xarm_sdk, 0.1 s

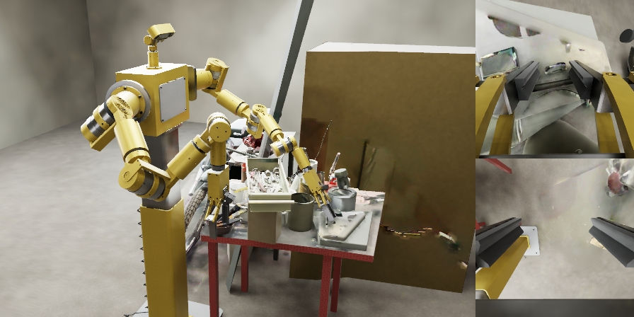R 431 -464 247, 0 1 -100, -1 -100 -1, 91. L 724 118 69, 57 -24 -79, -6 -97 25, 45. Camera 934 -1679 985, -32 88 -34, 94 34 0
right.set_servo_cartesian([430.9, -464.0, 247.2, -179.4, 0.0, -0.5])
right.set_gripper_position(849)
left.set_servo_cartesian([724.3, 118.4, 69.3, 162.2, -34.2, 6.6])
left.set_gripper_position(416)

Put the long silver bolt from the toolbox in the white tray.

right.set_servo_cartesian([430.8, -463.9, 247.3, -179.4, 0.0, -0.5])
left.set_servo_cartesian([722.0, 116.5, 93.2, 162.3, -34.0, 6.6])
left.set_gripper_position(417)
